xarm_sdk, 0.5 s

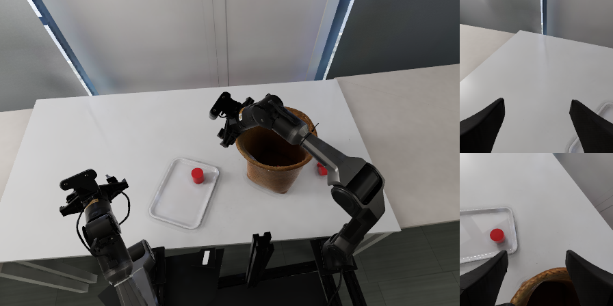R 341 14 288, 44 42 -80, 83 -53 18, 72. L 172 393 280, 75 44 -50, 46 -88 -10, 79. Camera -182 21 972, 53 -1 -85, -6 -100 -2
right.set_servo_cartesian([340.6, 13.7, 288.0, 167.5, -35.4, 64.7])
right.set_gripper_position(617)
left.set_servo_cartesian([172.0, 392.7, 280.0, -169.1, -59.4, 18.0])
left.set_gripper_position(675)

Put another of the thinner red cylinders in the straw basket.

right.set_servo_cartesian([354.9, -64.0, 305.1, 161.7, -32.5, 63.1])
right.set_gripper_position(618)
left.set_servo_cartesian([172.0, 392.5, 279.9, -169.0, -59.3, 17.8])
left.set_gripper_position(681)
